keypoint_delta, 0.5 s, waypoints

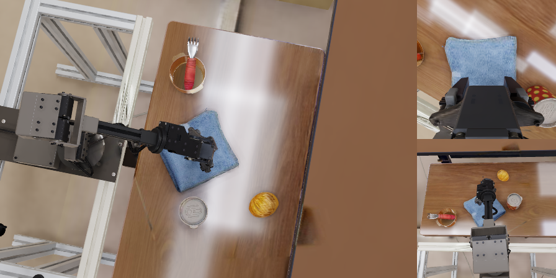R -13 1084 141, 10 99 10, 38 6 -92, 51. Camera 1170, 0 99 15, 100 0 0

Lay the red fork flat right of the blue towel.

R493492570465500486520497551
